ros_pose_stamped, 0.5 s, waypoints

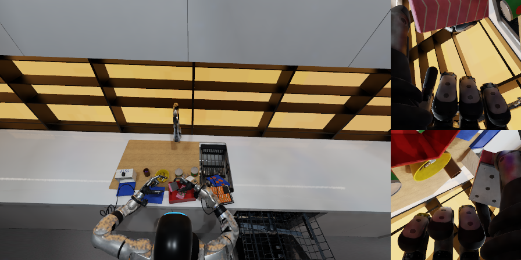R 327 43 119, -18 87 -46, -82 -39 -42, 43, tips -8 -67 143, -8 -126 145, 3 -82 91, 19 -84 92, 32 -91 84. L 304 112 176, -1 -100 0, 94 -1 34, 58, tips -8 67 141, -7 140 142, 6 89 85, 19 95 84, 32 100 78. Camera -66 -42 963, 71 -1 -71, 1 -100 3
right_pose: {position: {x: 0.3271, y: 0.0432, z: 0.1193}, orientation: {x: -0.774, y: 0.363, z: 0.311, w: 0.415}}
right_gripper: {position: 0.0435}
right_thumb: {thumb_x: -0.0083, thumb_y: -0.0673, thumb_z: 0.1431}
right_index: {index_x: -0.0077, index_y: -0.1257, index_z: 0.1448}
right_middle: {middle_x: 0.0034, middle_y: -0.0825, middle_z: 0.0913}
right_ring: {ring_x: 0.0187, ring_y: -0.0841, ring_z: 0.0918}
right_little: {little_x: 0.0319, little_y: -0.0911, little_z: 0.0845}
left_pose: {position: {x: 0.3039, y: 0.1119, z: 0.1759}, orientation: {x: 0.582, y: 0.404, z: -0.410, w: 0.574}}
left_gripper: {position: 0.0582}
left_thumb: {thumb_x: -0.0082, thumb_y: 0.0666, thumb_z: 0.1407}
left_index: {index_x: -0.0075, index_y: 0.1397, index_z: 0.1417}
left_middle: {middle_x: 0.0059, middle_y: 0.0888, middle_z: 0.0853}
left_ring: {ring_x: 0.0189, ring_y: 0.0951, ring_z: 0.0845}
left_little: {little_x: 0.0324, little_y: 0.1001, little_z: 0.0784}

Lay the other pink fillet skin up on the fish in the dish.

right_pose: {position: {x: 0.3390, y: 0.0274, z: 0.1009}, orientation: {x: -0.883, y: 0.321, z: 0.206, w: 0.275}}
right_gripper: {position: 0.0289}
right_thumb: {thumb_x: -0.0085, thumb_y: -0.0665, thumb_z: 0.1432}
right_index: {index_x: -0.0079, index_y: -0.1262, index_z: 0.1449}
right_little: {little_x: 0.0319, little_y: -0.0911, little_z: 0.0846}
left_pose: {position: {x: 0.3040, y: 0.1121, z: 0.1760}, orientation: {x: 0.581, y: 0.405, z: -0.410, w: 0.575}}
left_gripper: {position: 0.0618}
left_thumb: {thumb_x: -0.0079, thumb_y: 0.0673, thumb_z: 0.1407}
left_index: {index_x: -0.0072, index_y: 0.1391, index_z: 0.1418}
left_ring: {ring_x: 0.0189, ring_y: 0.0951, ring_z: 0.0844}
